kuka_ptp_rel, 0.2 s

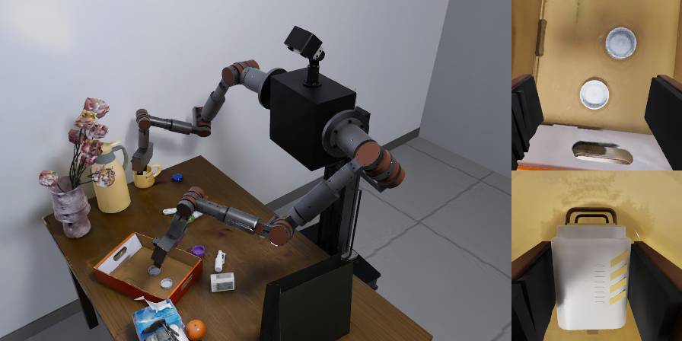R joints -88 58 121 -97 25 104 31, 587 -617 59, 14 -13 -98, -69 -72 0, 34. L joints -135 -98 130 -61 -24 75 2, 740 53 143, 25 -33 -91, -81 -59 -1, 57. Torso joints 552. Base. Head 0 50. Camera 1062 1205 1307, -43 -70 -56, -85 53 0

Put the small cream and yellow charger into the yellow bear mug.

R: PTP_REL {A1 -0.11, A2 0.09, A3 -0.04, A4 0.15, A5 -0.05, A6 -0.33, A7 -0.02}
R: GRIP(28.3)
L: GRIP(56.2)
